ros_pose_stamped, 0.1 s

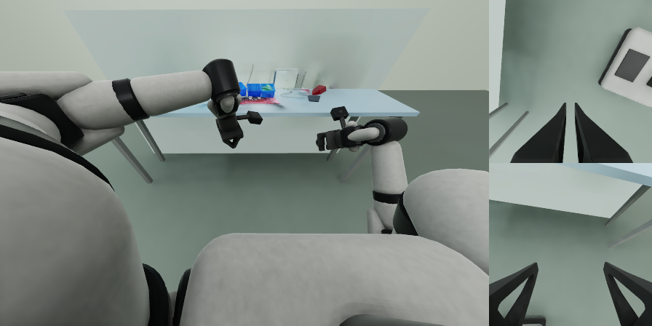R 531 -287 19, 74 -9 -66, 4 -98 18, 89. L 468 106 48, 18 -8 -98, -93 -34 -14, 11. Base. Camera 66 60 362, 70 1 -72, 1 -100 0
right_pose: {position: {x: 0.5308, y: -0.2873, z: 0.0187}, orientation: {x: 0.910, y: 0.056, z: 0.405, w: 0.074}}
right_gripper: {position: 0.0892}
left_pose: {position: {x: 0.4680, y: 0.1055, z: 0.0479}, orientation: {x: -0.814, y: 0.572, z: -0.098, w: 0.019}}
left_gripper: {position: 0.0111}
base: {forward: 0.0000, left: 0.0000, turn_left: 0.000}

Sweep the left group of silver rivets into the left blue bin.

right_pose: {position: {x: 0.5263, y: -0.2937, z: 0.0404}, orientation: {x: 0.908, y: 0.057, z: 0.408, w: 0.081}}
left_pose: {position: {x: 0.4591, y: 0.0885, z: 0.0764}, orientation: {x: -0.790, y: 0.608, z: -0.078, w: 0.016}}
left_gripper: {position: 0.0116}
